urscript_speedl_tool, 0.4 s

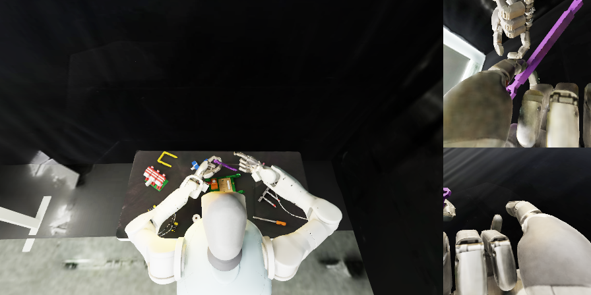R 96 1026 614, -84 -51 19, 39 -80 -46, 17, tips -35 -83 200, -30 -103 198, -18 -76 102, 2 -77 94, 20 -85 82. L 13 1102 596, 98 -7 17, -15 15 98, 10, tips -41 90 191, -41 108 192, -20 77 100, 0 79 94, 18 86 83. Camera 1366, 1 84 54, 100 -1 0

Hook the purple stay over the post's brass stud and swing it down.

speedl(in_tool([-0.035, -0.057, 0.013, 0.34, 1.10, -1.07]), a=5) # right
rq_move(204) # right
set_thumb([0.000, 0.000, 0.000]) # right
set_index([0.000, 0.000, 0.000]) # right
set_middle([0.000, 0.000, 0.000]) # right
set_ring([0.000, 0.000, 0.000]) # right
set_little([0.000, 0.000, 0.000]) # right
speedl(in_tool([-0.001, 0.000, 0.000, 0.00, 0.00, 0.00]), a=5) # left
rq_move(255) # left
set_thumb([0.000, 0.000, 0.000]) # left
set_index([0.000, 0.000, 0.000]) # left
set_middle([0.000, 0.000, 0.000]) # left
set_ring([0.000, 0.000, 0.000]) # left
set_little([0.000, 0.000, 0.000]) # left
